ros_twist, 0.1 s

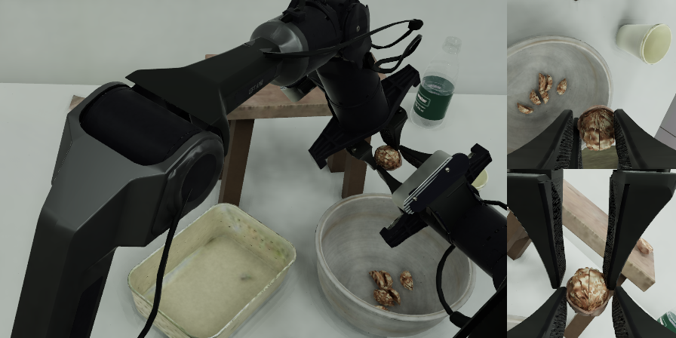R 323 -94 203, 92 34 -18, 38 -73 57, 31. L 338 -74 215, 16 -51 -84, 40 -75 53, 28. Camera -234 214 718, 72 -17 -68, -12 -98 13

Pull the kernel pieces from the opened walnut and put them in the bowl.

right_twist: {linear: {x: 0.000, y: 0.000, z: 0.000}, angular: {x: 0.00, y: 0.00, z: 0.00}}
right_gripper: {position: 0.019}
left_twist: {linear: {x: 0.000, y: 0.000, z: 0.000}, angular: {x: 0.00, y: 0.00, z: 0.00}}
left_gripper: {position: 0.027}
